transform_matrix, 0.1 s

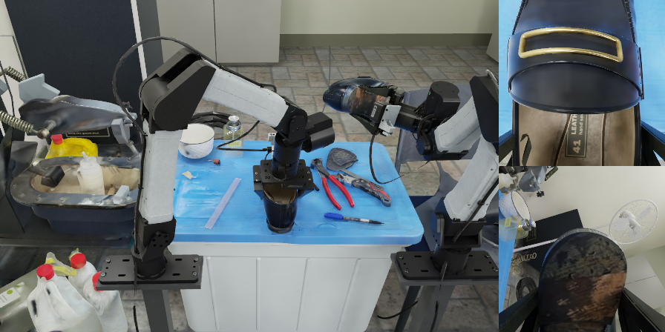R 311 -164 241, 53 84 9, 17 -21 96, 65. L 183 28 66, 27 3 -96, 3 -100 -2, 87. Camera -613 120 702, 82 -2 -57, -2 -100 0
right matrix: -0.829 0.175 0.531 0.311 0.496 -0.207 0.843 -0.164 0.257 0.963 0.086 0.241; gripper: 0.065
left matrix: 0.963 0.035 0.267 0.183 0.028 -0.999 0.028 0.028 0.268 -0.019 -0.963 0.066; gripper: 0.087

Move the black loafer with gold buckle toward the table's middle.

right matrix: -0.830 0.175 0.530 0.311 0.496 -0.207 0.843 -0.164 0.257 0.963 0.086 0.241; gripper: 0.024
left matrix: 0.937 0.107 0.333 0.197 0.099 -0.994 0.041 0.010 0.336 -0.006 -0.942 0.076; gripper: 0.046
